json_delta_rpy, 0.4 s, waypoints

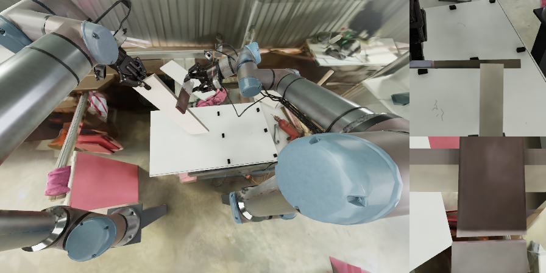R 568 -29 315, 14 81 -57, 20 54 82, 60. L 508 142 381, -18 -57 -80, -95 30 0, 16. Camera 73 4 781, 41 -13 -90, -15 -99 8

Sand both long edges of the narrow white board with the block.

{"right": {"position": {"x": -44.2, "y": -116.0, "z": -171.9}, "rotation": {"roll": -0.1, "pitch": -0.9, "yaw": -1.3}, "grip": 0.24}, "left": {"position": {"x": 0.0, "y": -0.2, "z": 0.1}, "rotation": {"roll": -0.1, "pitch": 0.0, "yaw": 0.0}, "grip": 0.00}}
